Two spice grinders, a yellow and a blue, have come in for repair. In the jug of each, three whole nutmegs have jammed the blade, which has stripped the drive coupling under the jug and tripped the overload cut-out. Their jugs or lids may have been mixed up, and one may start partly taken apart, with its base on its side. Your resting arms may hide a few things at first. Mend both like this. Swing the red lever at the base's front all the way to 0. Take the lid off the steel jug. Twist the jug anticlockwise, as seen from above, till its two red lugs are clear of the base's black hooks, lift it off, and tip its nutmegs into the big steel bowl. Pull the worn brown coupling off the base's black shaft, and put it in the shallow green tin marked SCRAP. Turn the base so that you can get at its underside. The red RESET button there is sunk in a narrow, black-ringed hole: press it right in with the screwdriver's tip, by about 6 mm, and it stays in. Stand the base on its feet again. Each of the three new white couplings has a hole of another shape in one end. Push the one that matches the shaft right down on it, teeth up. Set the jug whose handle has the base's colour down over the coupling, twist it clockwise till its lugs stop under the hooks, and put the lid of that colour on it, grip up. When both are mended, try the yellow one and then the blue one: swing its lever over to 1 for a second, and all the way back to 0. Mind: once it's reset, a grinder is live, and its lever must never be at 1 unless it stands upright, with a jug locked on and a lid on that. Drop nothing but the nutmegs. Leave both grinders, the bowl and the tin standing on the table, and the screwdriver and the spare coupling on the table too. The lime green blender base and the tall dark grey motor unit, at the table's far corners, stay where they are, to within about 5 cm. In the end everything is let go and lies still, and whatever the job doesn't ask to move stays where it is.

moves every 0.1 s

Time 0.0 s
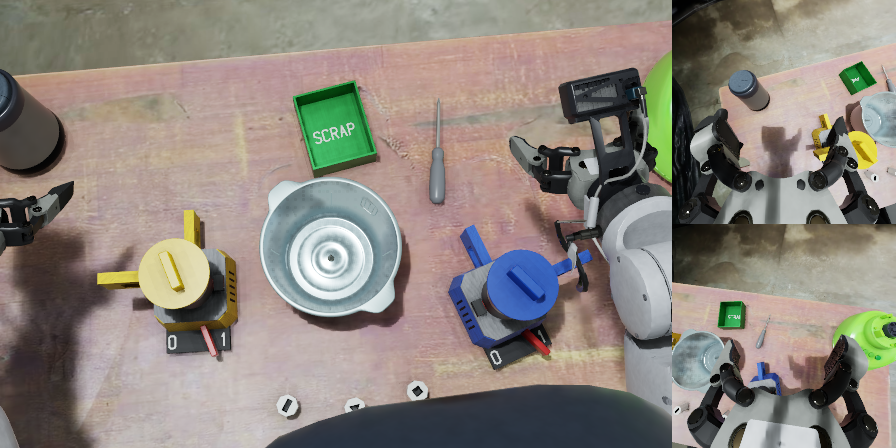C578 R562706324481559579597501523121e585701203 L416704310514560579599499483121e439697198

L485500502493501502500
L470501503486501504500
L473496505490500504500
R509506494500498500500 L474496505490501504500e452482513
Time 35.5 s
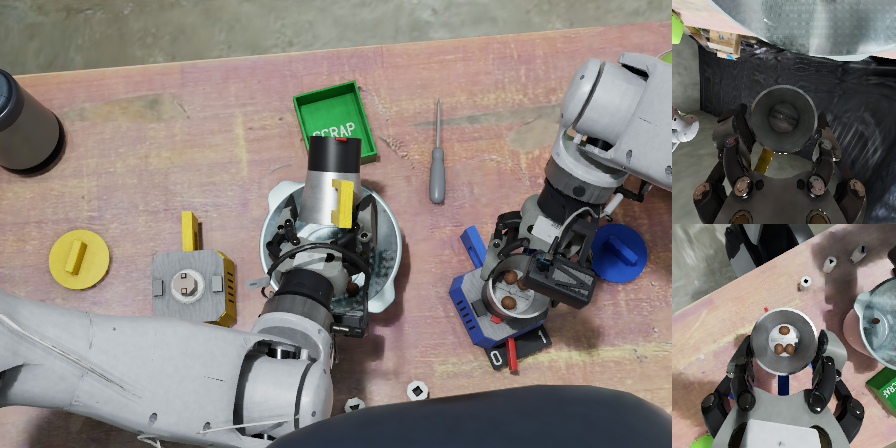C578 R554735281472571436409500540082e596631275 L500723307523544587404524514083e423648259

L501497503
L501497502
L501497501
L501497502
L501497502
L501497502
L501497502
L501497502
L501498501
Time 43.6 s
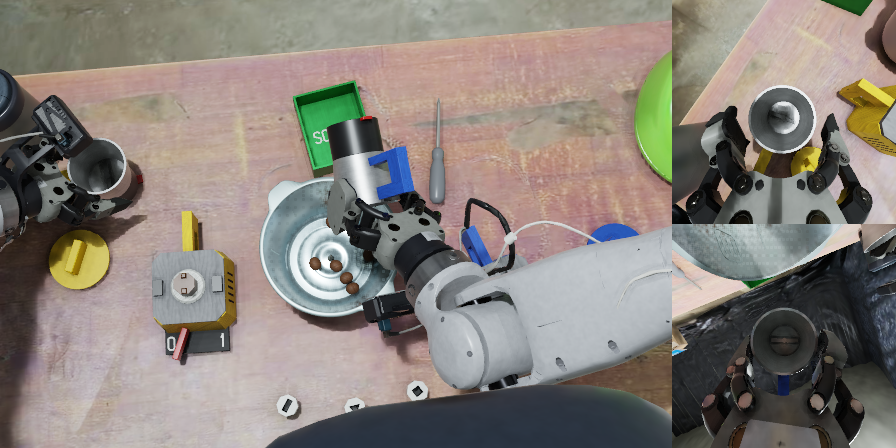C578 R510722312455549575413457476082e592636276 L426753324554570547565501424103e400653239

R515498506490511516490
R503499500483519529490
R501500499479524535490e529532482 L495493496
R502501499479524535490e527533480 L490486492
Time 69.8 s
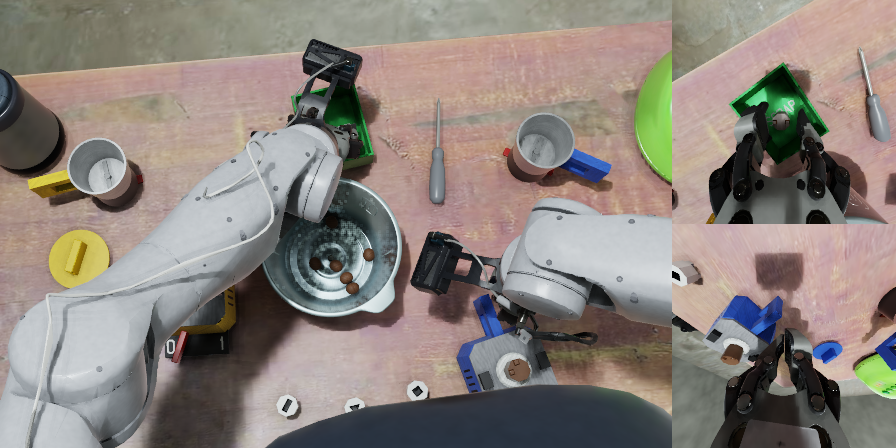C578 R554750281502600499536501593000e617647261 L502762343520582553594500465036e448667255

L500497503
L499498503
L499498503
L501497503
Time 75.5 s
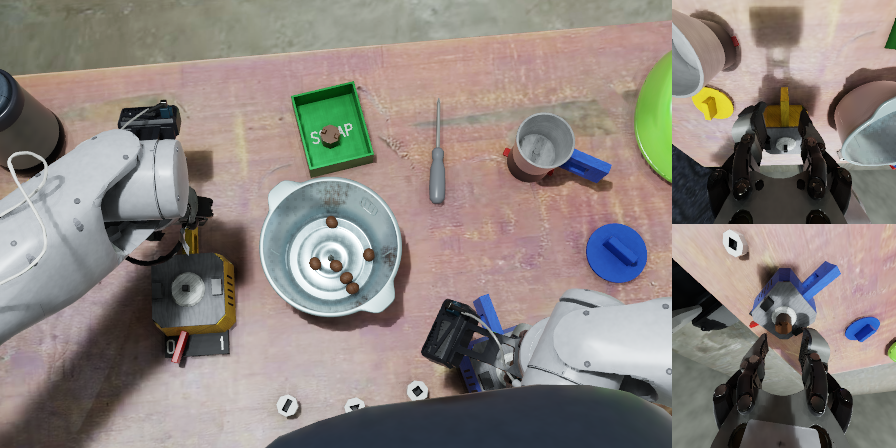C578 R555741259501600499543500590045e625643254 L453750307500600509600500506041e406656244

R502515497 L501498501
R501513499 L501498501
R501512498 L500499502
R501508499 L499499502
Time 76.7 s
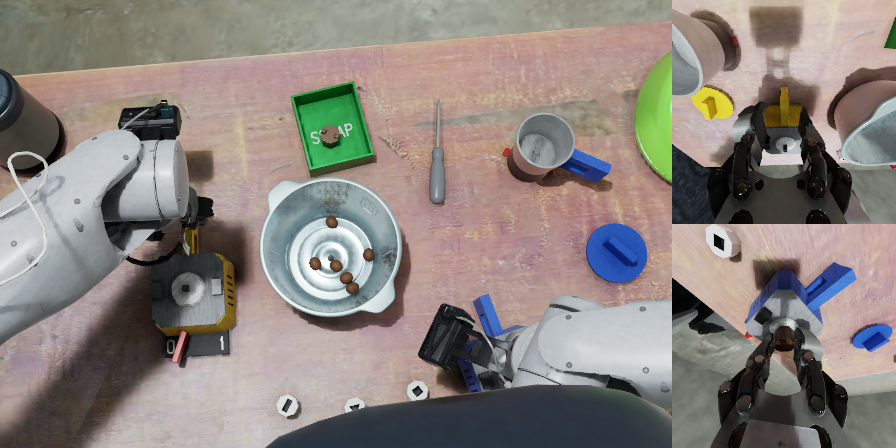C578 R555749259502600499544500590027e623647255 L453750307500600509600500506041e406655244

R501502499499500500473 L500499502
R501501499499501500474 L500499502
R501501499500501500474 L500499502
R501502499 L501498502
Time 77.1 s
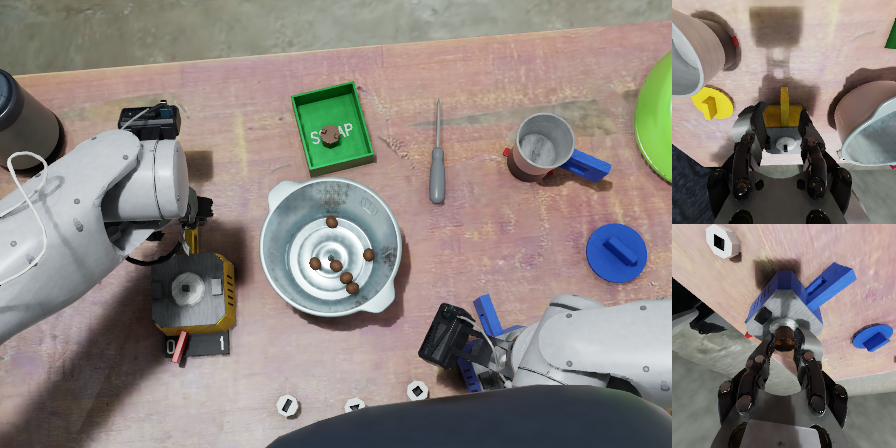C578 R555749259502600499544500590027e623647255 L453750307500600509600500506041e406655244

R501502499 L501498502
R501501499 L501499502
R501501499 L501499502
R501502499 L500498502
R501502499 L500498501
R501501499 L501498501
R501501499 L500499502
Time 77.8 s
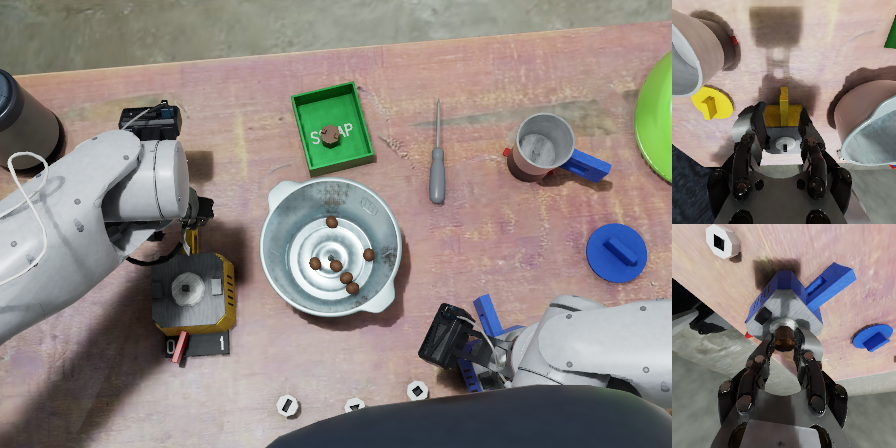C578 R555749259502600499544500590027e623647255 L453750307500600509600500506041e406655244

R501502499 L500499502
R501502499 L500499502
R501501499 L501498502
R501501499 L501498502
R501502499 L501499502
R501496499 L501499502
R501490499 L500498502
R501486499 L500498501
R501485500 L500498501
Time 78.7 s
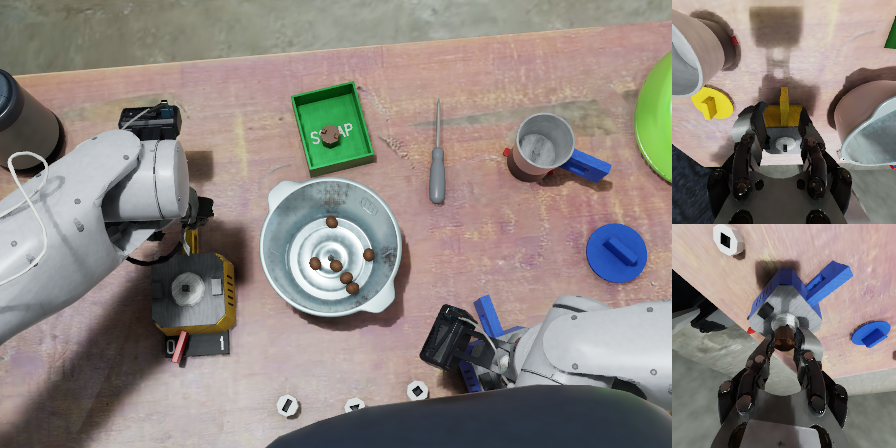C578 R555746258502600499544501590027e623646255 L453750307500600509600500506041e406655244

R493486513502503501490 L500499502
R486487527504505502490 L500499502
R481488534506506503490 L500499502
R488492522504504502490 L501498502
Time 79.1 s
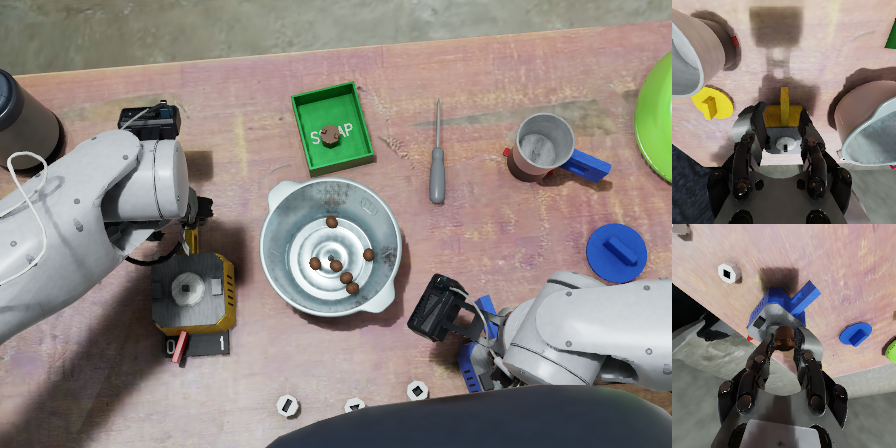C578 R550741266499600503550498587027e622645257 L453750307500600509600500506041e406655244

R488493521504504502490 L501498502
R485492527504505502490 L501499502
R481490534505506503490e490507508 L501499502
R480492534506506504490e490509507 L501498502
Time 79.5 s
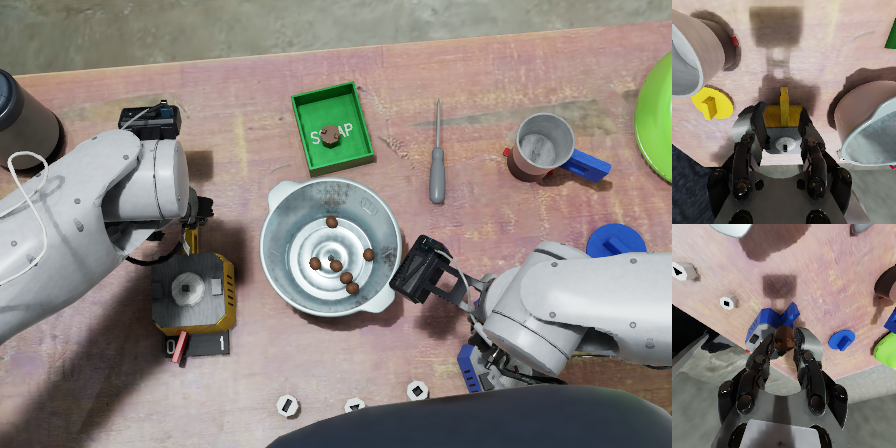C578 R544738277496599510556494583027e618645260 L453750307500600509600500506041e406656244

R480495532505507504490 L500498502
R480496531505506504490 L500498502
R479498533505506504490 L500498502
R480500532504506504490 L501498502
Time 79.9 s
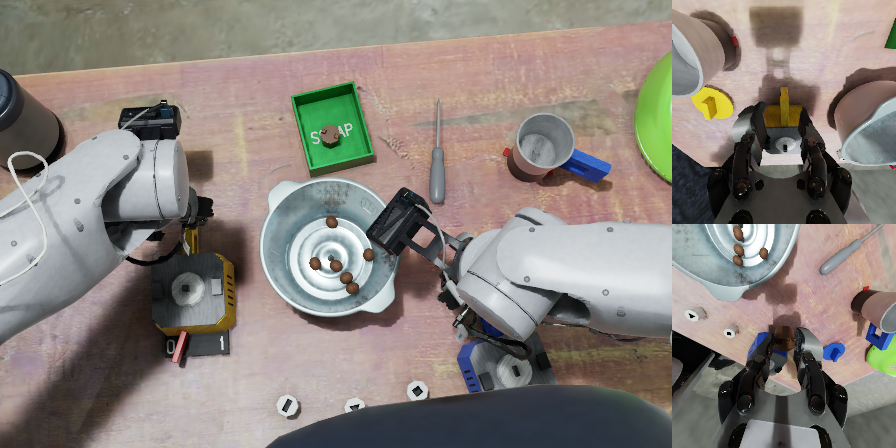C578 R535737289491598517563492577027e614648263 L453750307500600509600500506041e406655244

R480500532504506504490 L501498502
R488500519502504502490 L500499501
R487500519502504503490e491511503
R484501526504505504490e488513504
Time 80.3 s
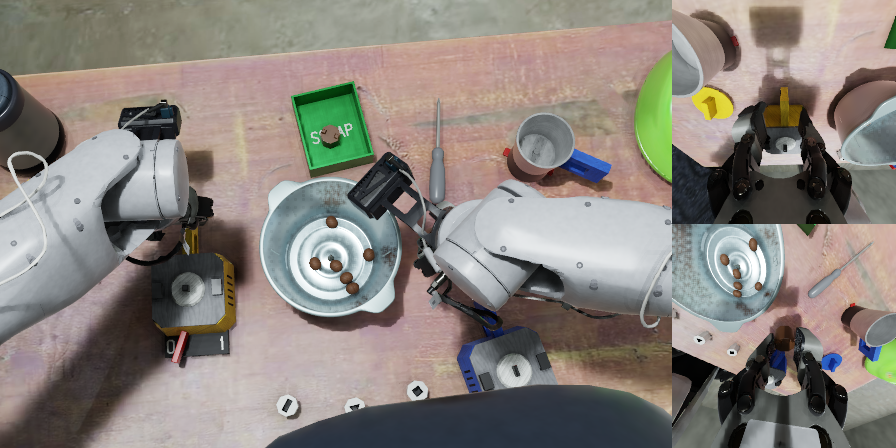C578 R529736299488597523568491573027e609650265 L453750307500600509600500506041e406655244

R480501532505506504490
R488501518502504502490
R487500519502504503490
R484501526503505504490
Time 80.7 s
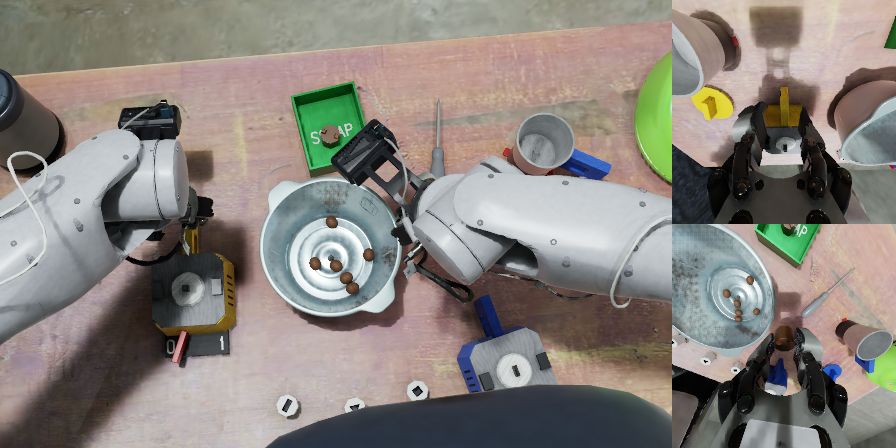C578 R523736309485595528573491568027e604653267 L453750307500600509600500506041e406655244

R480501532504506504490
R487501518502504502490
R487502518502504503490
R484503526504506504490e484514502
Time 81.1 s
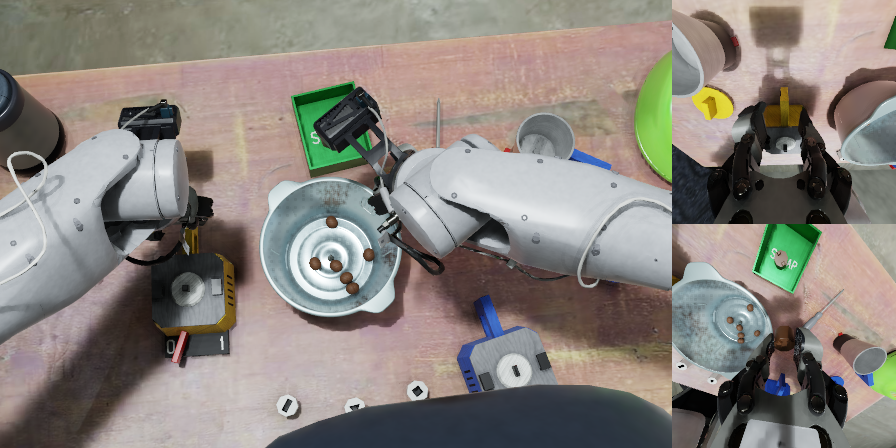C578 R516736318483593534578491562027e597656269 L453750307500600509600500506041e406655244

R481503532504507505490e479516502
R480508529503506505490
R481511529504506505490
R482512526504506505490
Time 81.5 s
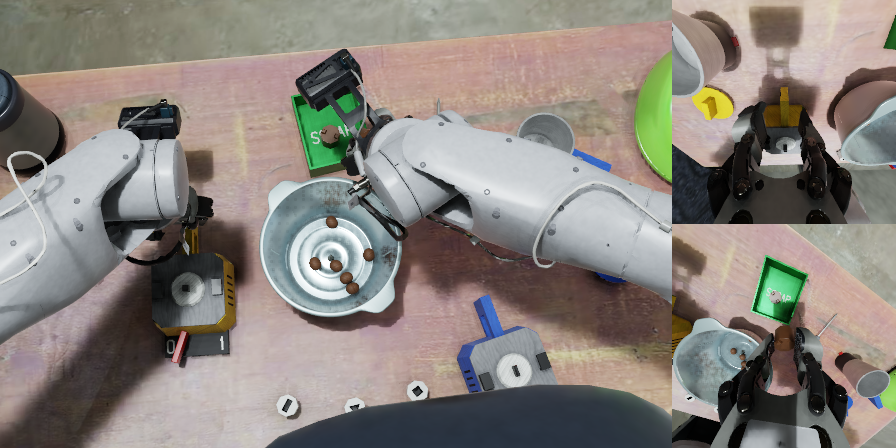C578 R509739331480589542583493555027e589661270 L453750307500600509600500506041e406655244

R482516525503506505490
R482520525503506505490
R483522525503506505490
R484524523503505506490
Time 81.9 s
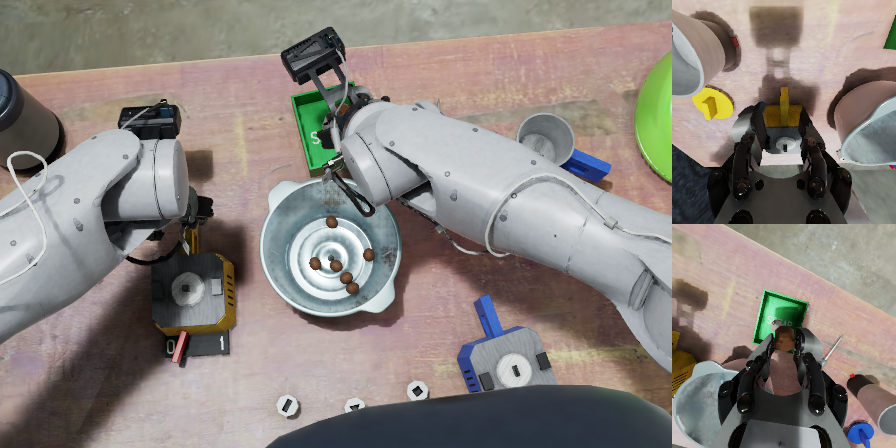C578 R501746342477584548587497548027e578667269 L453750307500600509600500506041e406655244

R485524521502505505490
R488524516501505504490
R490521511501503503490
R494520506500502502490
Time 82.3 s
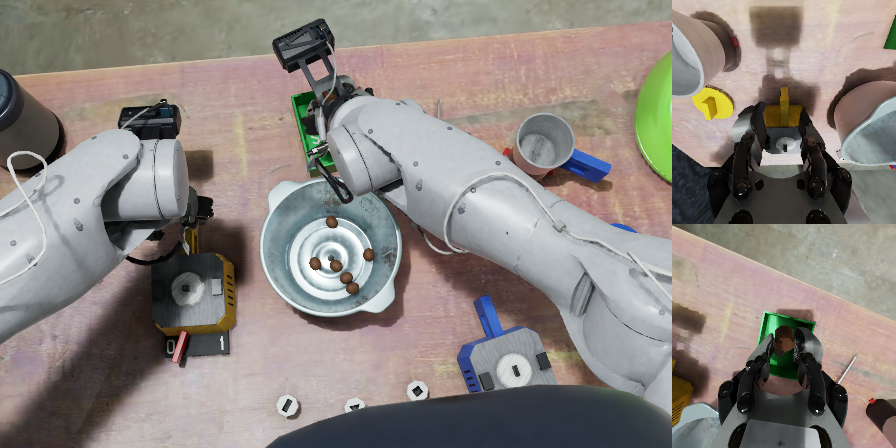C578 R496753348475582552590500544027e566670267 L453750307500600509600500506041e406655244

R497517504500502501490
R497513503
R498511500
R500510499
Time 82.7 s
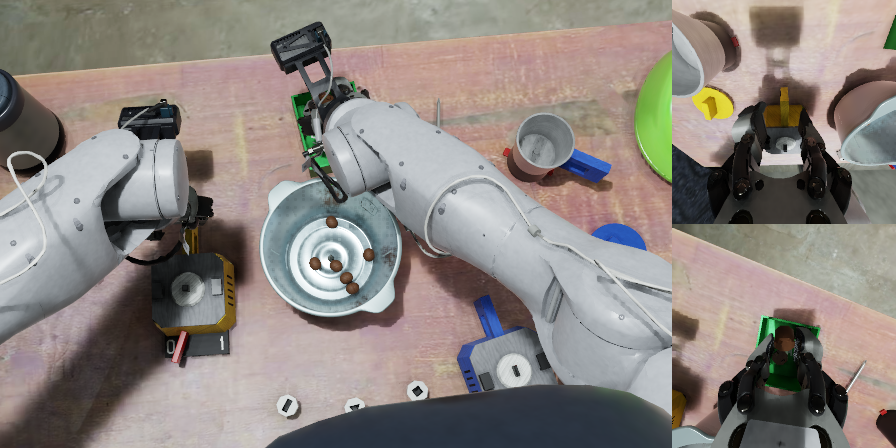C578 R495758350475581553590500543027e560671265 L453750307500600509600500506041e406655244

R501510498
R501510498
R500510498
R500510499
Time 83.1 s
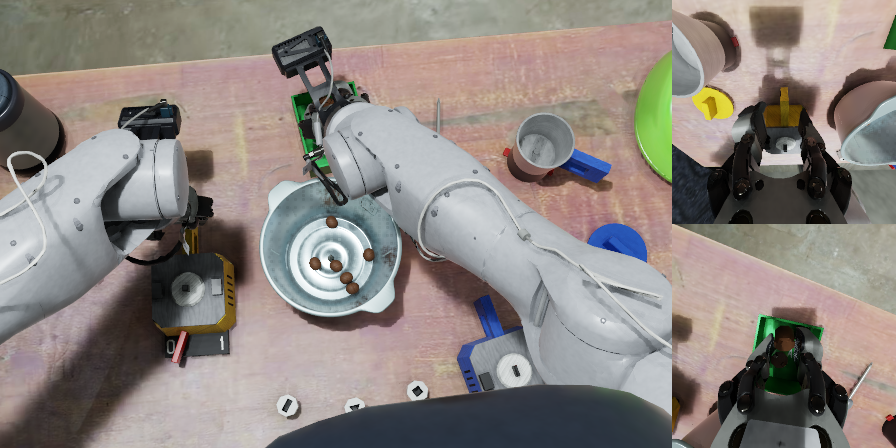C578 R495761350475581553590500543027e557672264 L453750307500600509600500506041e406655244

R501507499
R501504498499501501514
R501502498499501501509
R501502499500501501507
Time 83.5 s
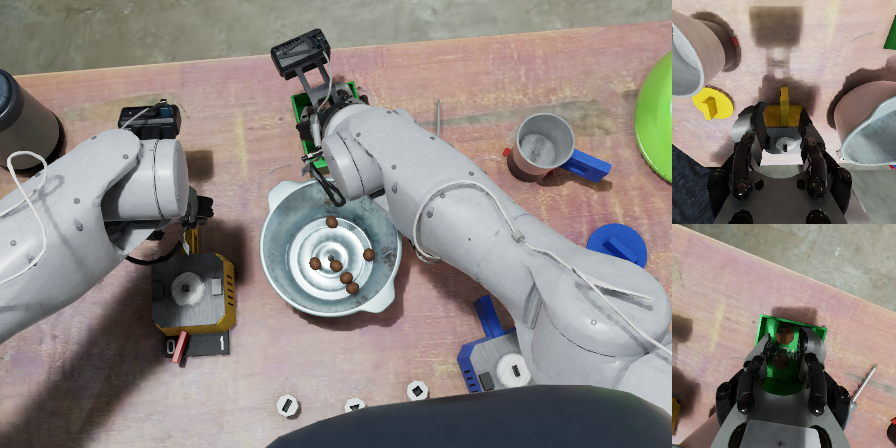C578 R495762350474581553590501543035e556672263 L453750307500600509600500506041e406655244

R503502499
R503503499
R503503499
R503503499
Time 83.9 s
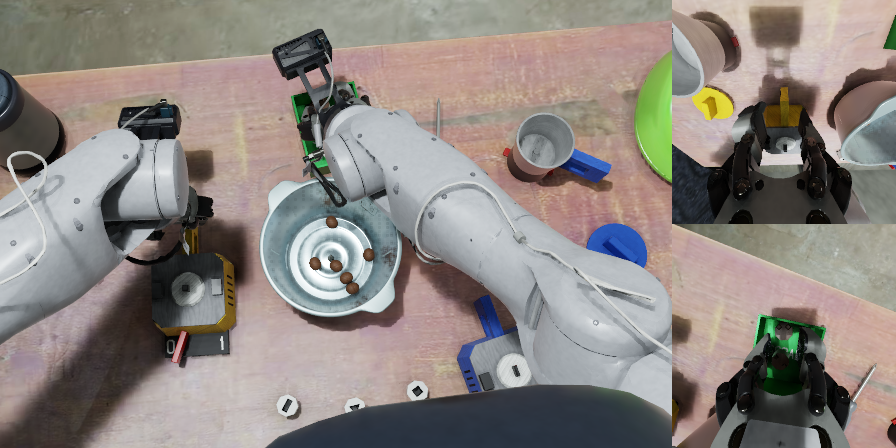C578 R495762350474581553590501543035e556672263 L453750307500600509600500506041e406655244

R502502499
R502502499
R502502499
R502502499
R502502499
R502502499
R502501500
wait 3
R502486498
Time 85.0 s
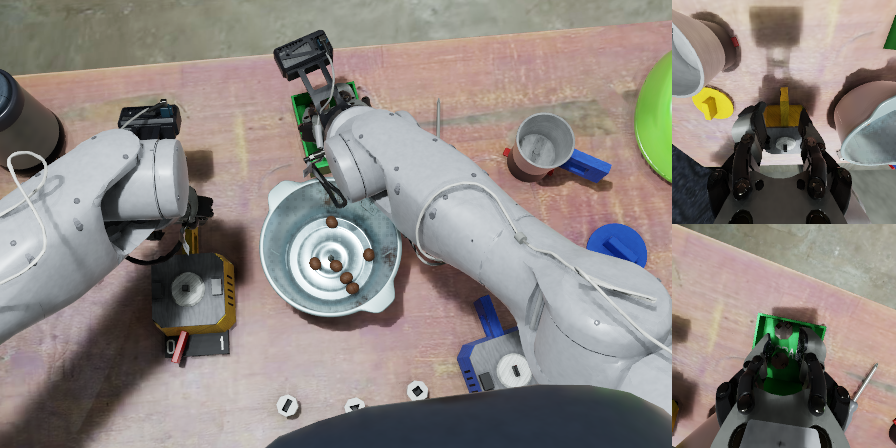C578 R495762349475581553591501542035e558672264 L453750307500600509600500506041e406655244

R503471496
R503466499
R515477493499504500500
R526488485498509499500
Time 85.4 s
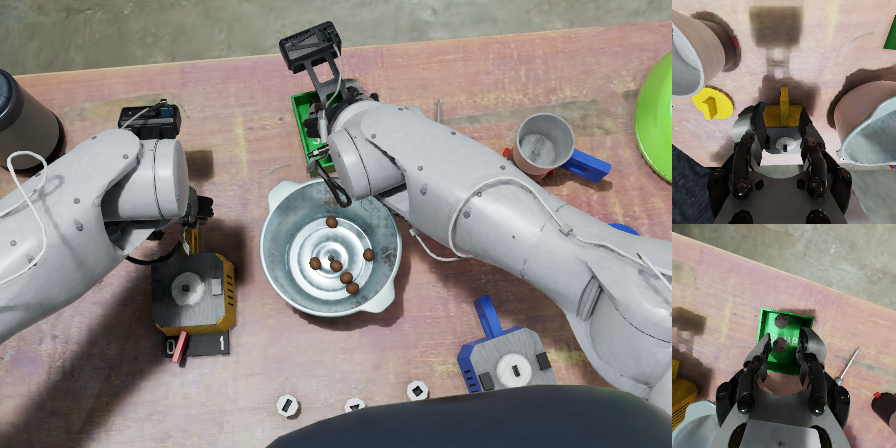C578 R499752346478582553593501538035e571671266 L453750307500600509600500506041e406655244

R527493482498509500500
R527498480498508500505
R530500479498509500505
R532502478498510500500e528512485
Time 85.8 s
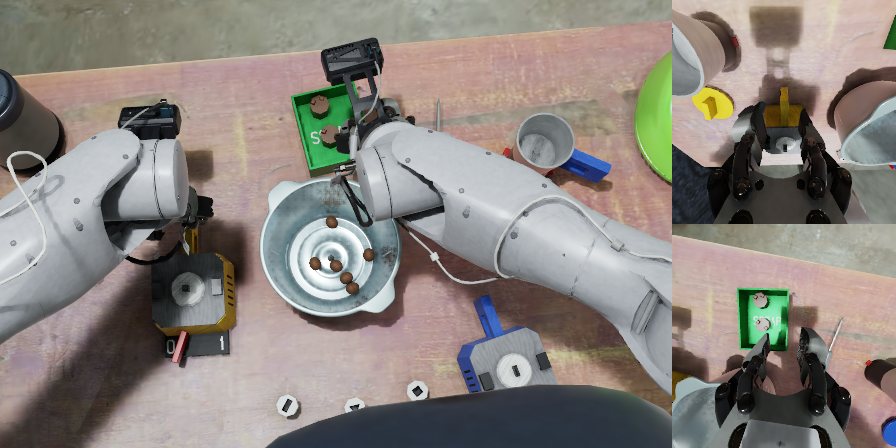C578 R511750339485583553597501525039e583673264 L453750307500600509600500506041e406655244

R522502484499507500500e518511487
R521503483498508500506
R526502480498510500506
R530503479498510500500
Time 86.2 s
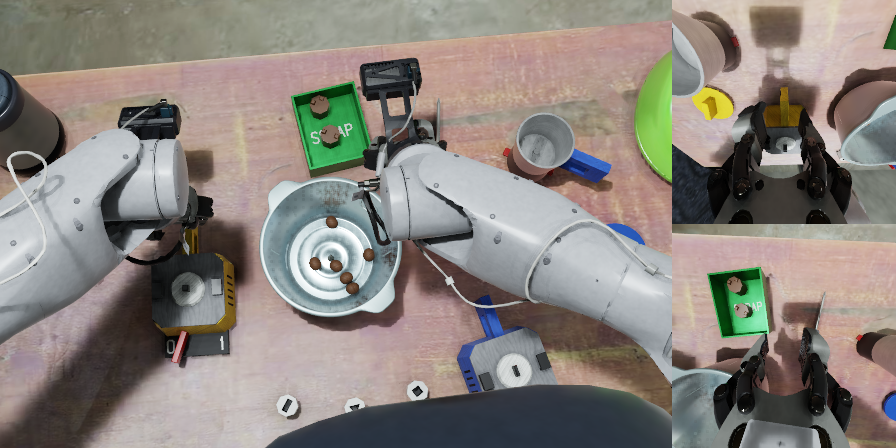C578 R521751333492584553599501512044e590676259 L453750307500600509600500506041e406655244

R522503484499507500500
R517506487499506500500 L501500499
R514508489499506500500e505513484
R514510489499505499500e501520478 L501500498
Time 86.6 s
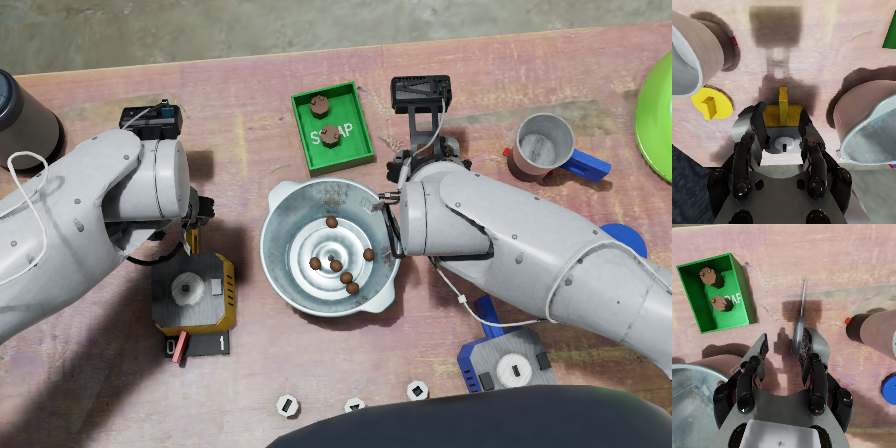C578 R529753329498585553600500503045e595680254 L453750307500600509600499506041e406655244

R510509489499505500500 L500501498
R506508490499504501500 L500501498
R502506492499503501500 L500501498
R503505494 L500501497
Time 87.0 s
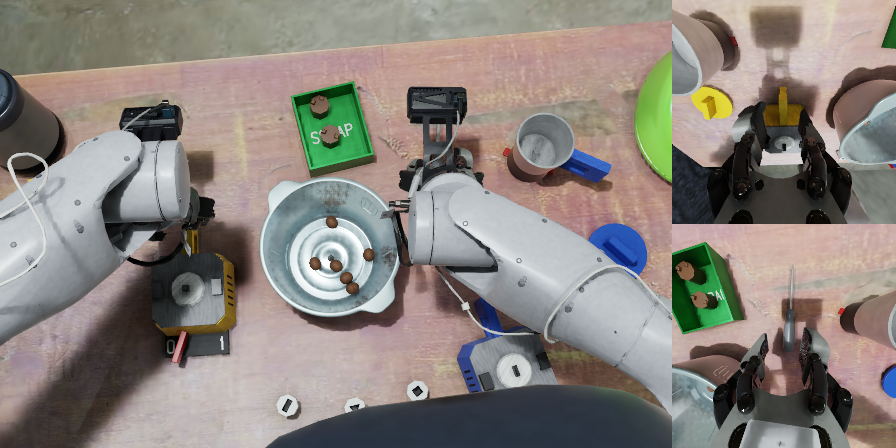C578 R533755326501585553600500498045e595685248 L453749307500600510600499506041e406655244

R502504494499502501500 L500501497
R503503495 L500502497
R503504495500502501500 L500502498
R503503496500502500500e496508489 L500502498
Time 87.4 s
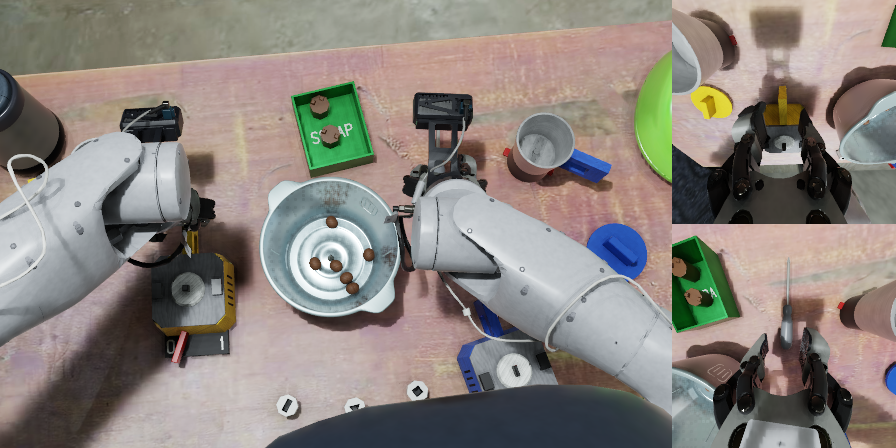C578 R535756325502585552600500496045e595687245 L453749306500600510600499506041e406655244

R502502498 L500502498
R496501498 L500502498
R497500499 L500502498
R497500499
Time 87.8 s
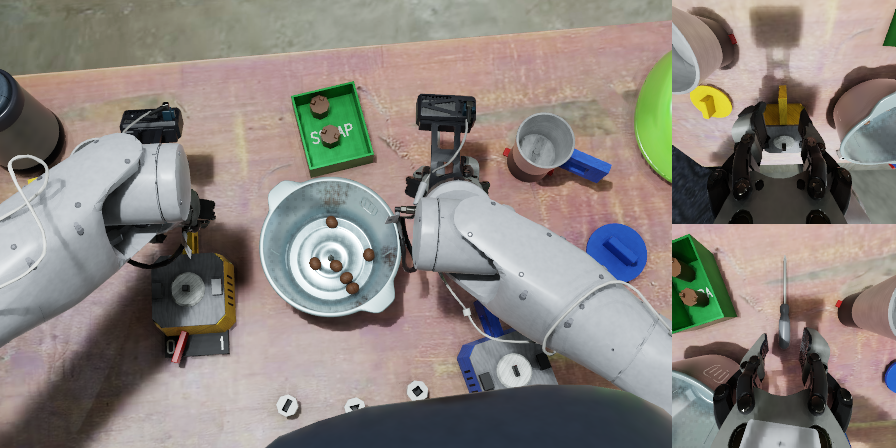C578 R535757324503585552600500495045e594688243 L453750306500600509600499506041e406655244

R498500500
R498500500
R498500499
R498500499
R498500500
R498500500
R498500500
R498500500
R498500500
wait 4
R500509503 L499509500
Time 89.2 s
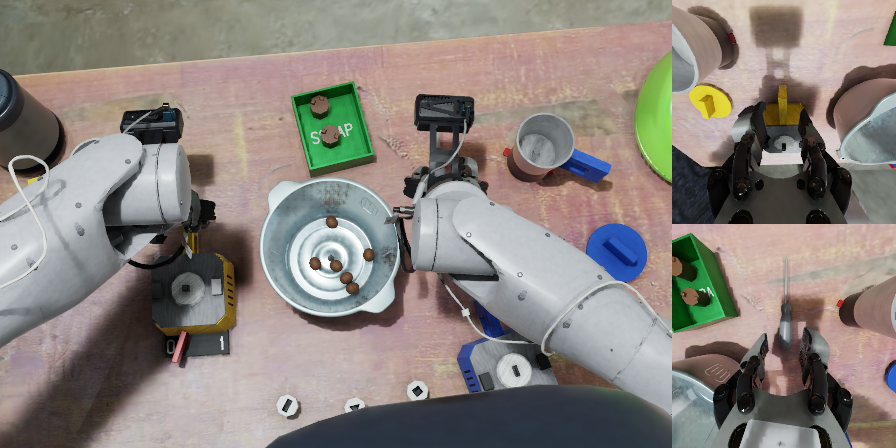C578 R534757325502585552600500495045e593689243 L453750306500600510600499506041e406656244

R501516505 L499516500
R501517503 L500516499
R500514502e487509491 L500513500
R500511502e487510490 L500511500
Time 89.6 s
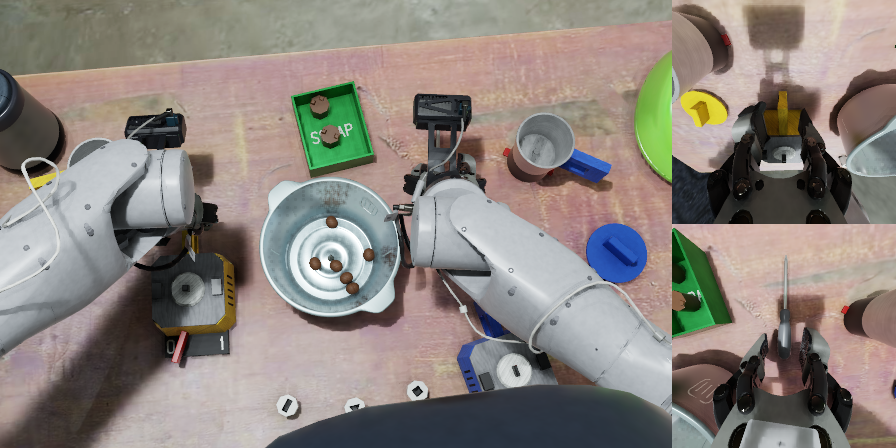C578 R535763327502585553600500495045e590691241 L453756306500600510600499506041e408658244

R499512499 L500510500
R500507500 L500506500
R500505501 L500505500
R500506502e491505494 L500506500
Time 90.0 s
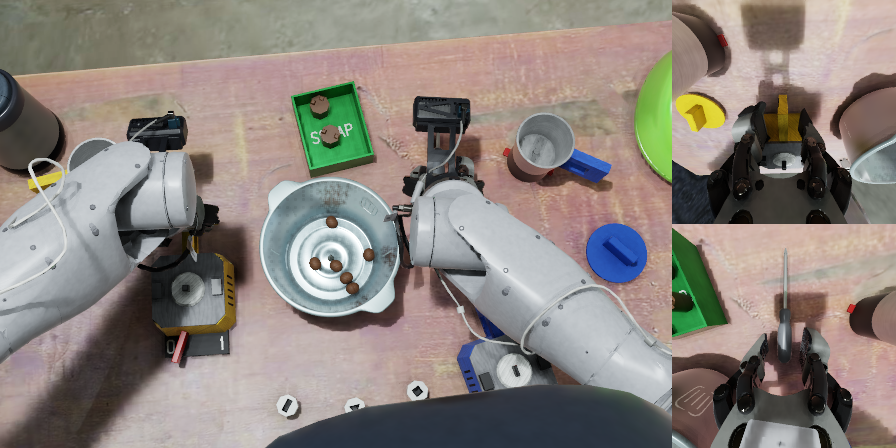C578 R535765327502585553600500495045e587693239 L453758306500600510600499506041e409660244

R500507501e489506492 L500507499
R499509499 L499507499
R499507500 L499506500
R500503500500501501460 L500504500499500500460
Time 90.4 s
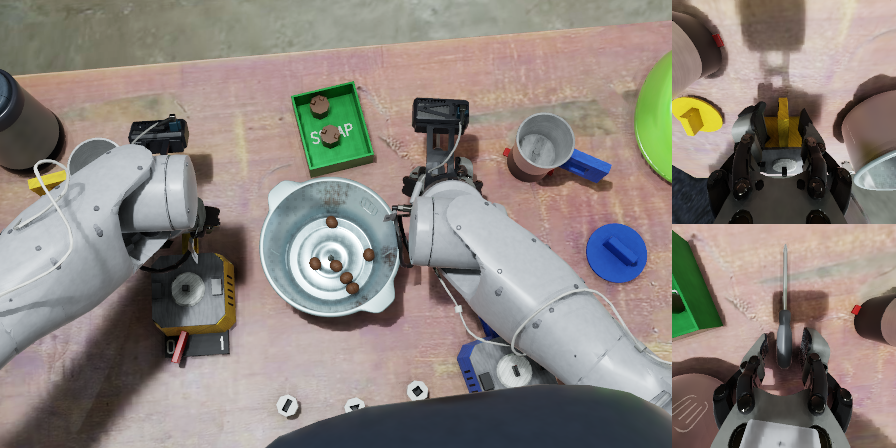C578 R535768328502585552600500495039e585694238 L453761307500600509600499506035e410661244

R499500500500501501460 L500501500499500500460
R499500500500500500467 L500500499499500500472
R499500500500500500476 L500500499500500500486
R500500500500500500476 L500500499500500500486
R500499500500500500476 L500500499500501500486
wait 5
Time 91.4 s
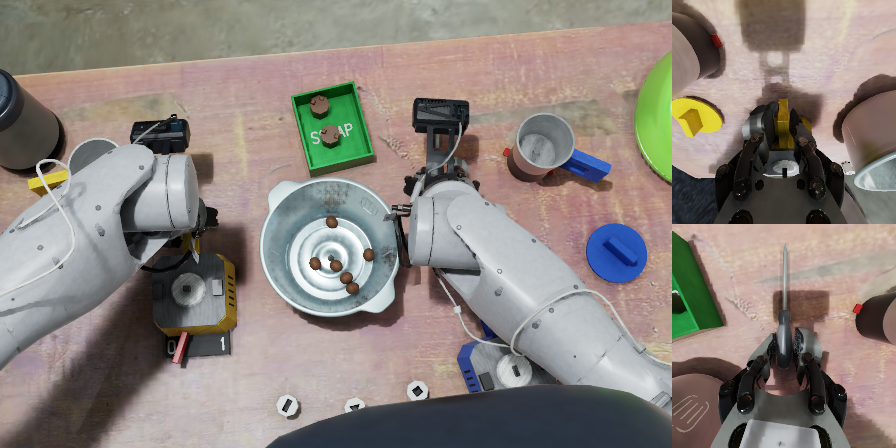C578 R535768327502585552600501494025e584694237 L453761306500600509600499506014e411661244

hold
R499487500 L499488500
R499474500500499501490 L499476500500499499490
R492465501504494505490 L500470505503499494490
R488466500506490507490e516502485 L501471508506498489490
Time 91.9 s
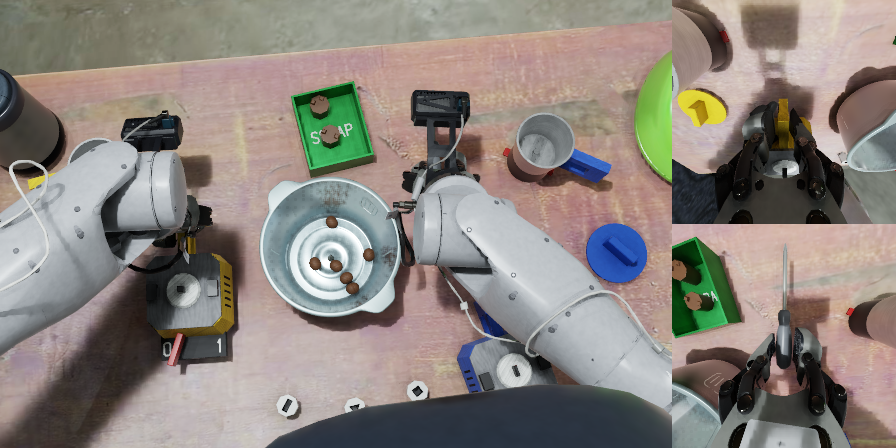C578 R532758327495584554600505500025e589693237 L453753306505599511600495506015e405658242

R484469495506487509490e514504480 L498475508507497486490
R482470493505487511490 L498478506507497485490
R483470494506487511490 L497479506507496485490
R484469496507487510490 L498478506507496484490
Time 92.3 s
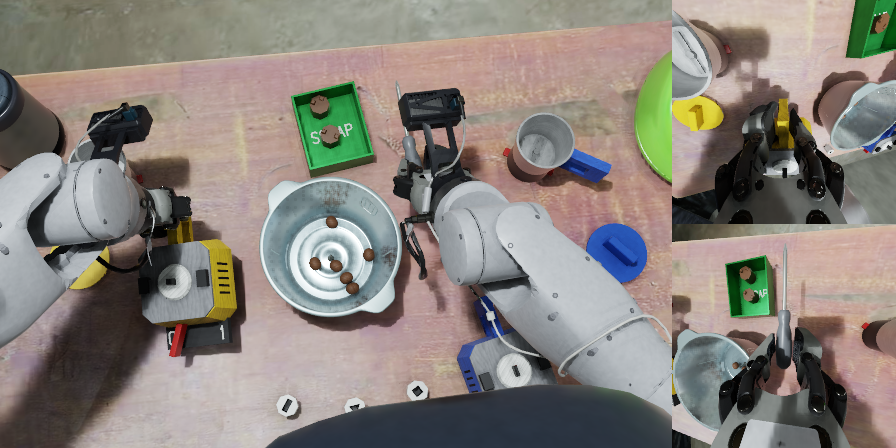C578 R524747325475578557597518518025e595694231 L452746308522596520597476508015e397656234

R484469495507488510490 L497478506507497484490
R484469495507488510490 L496478506507497484490
R484469495507487510490 L496477506507497484490e487501476
R484469495508487510490 L496478506507497485490e490501478
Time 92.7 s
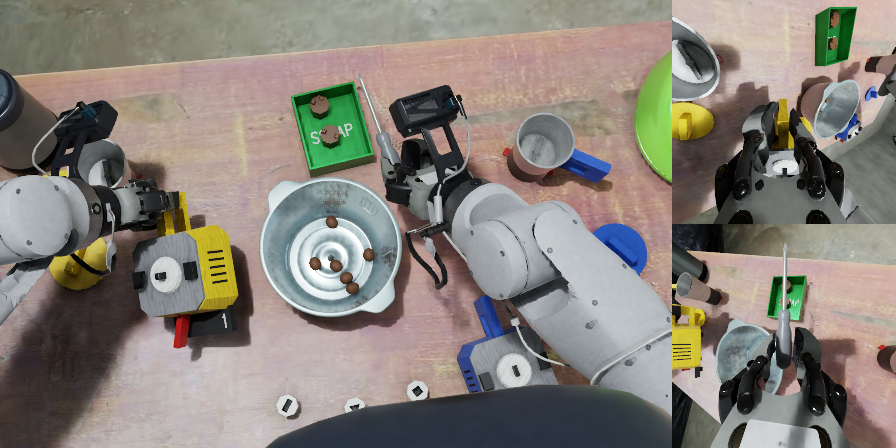C578 R515732321450566556586531541025e601693228 L451736310544584532587452507015e391655223

R484469495508488510490 L497478506506497484490
R483470495508488510490 L497478506506497484490
R491482498517482494490e509494503 L495478507506497484490
R500495500526477478490e515488510 L495478507506497484490
